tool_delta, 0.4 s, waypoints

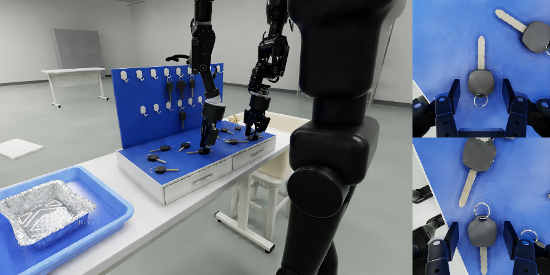R 181 322 843, -18 98 -8, -37 1 93, 54. L -6 321 722, -22 97 -5, -19 1 98, 55. Camera 410, 0 36 93, 100 0 0

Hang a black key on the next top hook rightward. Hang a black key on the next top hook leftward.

R499501501500500500465 L499500501500500500461
